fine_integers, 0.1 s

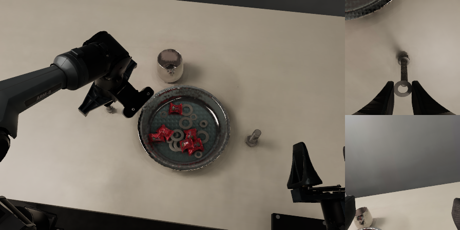R 180 -257 249, 98 20 4, 20 -93 -31, 100. L 312 177 93, 13 21 -97, -85 53 0, 18. Camera -13 -19 741, 42 6 -91, 13 -99 0
18031,-25714,24859,-19484,1070,-19673,9980,31212,17711,9299,-14218,25556,1764,1820

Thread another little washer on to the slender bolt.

18033,-25718,24867,-19484,1058,-19692,9980,31208,18082,8427,-14075,25655,2001,1232
